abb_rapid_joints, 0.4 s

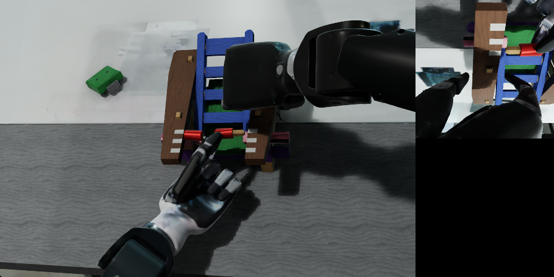R joints -73 -44 75 -5 -49 -18 15, 469 -60 136, 49 1 -87, -3 100 0, 46, tips 3 82 174, 5 150 186, -7 91 119, -28 92 121, -46 95 119. L joints -13 4 -35 -9 -69 -4 41, 435 -3 120, 65 -39 65, 71 2 -70, 12, tips 14 108 163, 16 147 169, 22 103 108, 41 105 108, 58 110 105. Camera -27 -184 720, 58 25 -77, 16 -97 -19
T_ROB_R: MoveAbsJ [-73.4,-44.4,75.0,-4.7,-49.2,-18.4,15.1], vmax, fine, tool0;
T_ROB_R: g_MoveTo 45.8;
T_ROB_R: Set_thumb [2.5,82.3,174.2];
T_ROB_R: Set_index [4.5,150.0,185.9];
T_ROB_R: Set_middle [-7.4,90.6,119.1];
T_ROB_R: Set_ring [-27.5,92.3,121.5];
T_ROB_R: Set_little [-45.9,95.0,119.3];
T_ROB_L: MoveAbsJ [-12.9,3.6,-35.4,-9.0,-68.5,-4.4,41.2], vmax, fine, tool0;
T_ROB_L: g_MoveTo 12.3;
T_ROB_L: Set_thumb [13.6,108.0,162.6];
T_ROB_L: Set_index [16.0,146.7,168.7];
T_ROB_L: Set_middle [21.7,102.8,107.9];
T_ROB_L: Set_ring [41.3,105.4,108.4];
T_ROB_L: Set_little [57.9,109.9,104.6];

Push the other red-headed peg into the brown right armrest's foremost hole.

T_ROB_R: g_MoveTo 51.8;
T_ROB_R: Set_thumb [2.5,82.8,174.1];
T_ROB_R: Set_index [4.5,149.3,185.9];
T_ROB_R: Set_middle [-7.3,90.6,119.1];
T_ROB_L: MoveAbsJ [-13.3,3.4,-35.4,-11.3,-69.2,-2.8,46.2], vmax, fine, tool0;
T_ROB_L: g_MoveTo 0.0;
T_ROB_L: Set_thumb [13.6,107.8,162.6];
